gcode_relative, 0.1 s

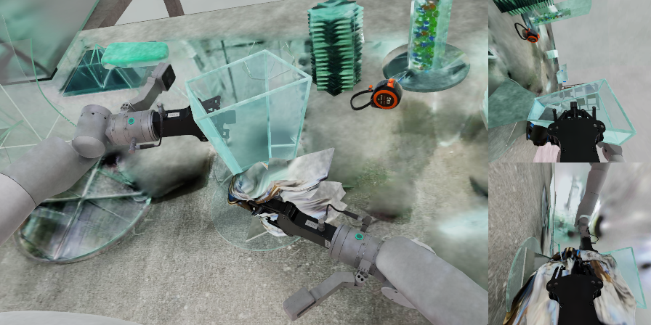R 427 -35 124, 35 93 12, -19 -6 98, 32. L 542 20 233, 17 -98 -6, -10 -8 99, 0. Camera 0 -204 704, 65 27 -71, 18 -96 -20

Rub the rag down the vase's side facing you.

T1 G91 G1 X0.5 Y0.8 Z-3.1 A0.0 B0.0 C0.0 S0.0
